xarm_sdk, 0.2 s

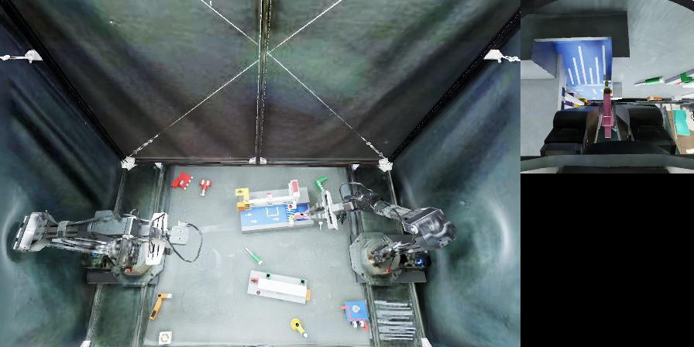R 153 -190 97, -9 86 -51, -100 -9 2, 7. L 2 282 254, 0 -30 -95, 100 -1 0, 27. Camera -204 28 1219, 43 -3 -90, -1 -100 3
right.set_servo_cartesian([153.4, -189.9, 97.1, 177.7, 59.3, -87.0])
right.set_gripper_position(100)
left.set_servo_cartesian([2.1, 282.0, 254.1, -180.0, 17.4, 89.3])
left.set_gripper_position(372)

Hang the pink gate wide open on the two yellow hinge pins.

right.set_servo_cartesian([154.7, -189.6, 96.1, 178.6, 59.3, -85.8])
right.set_gripper_position(0)
left.set_servo_cartesian([2.1, 282.1, 254.1, -179.9, 17.3, 89.4])
left.set_gripper_position(360)
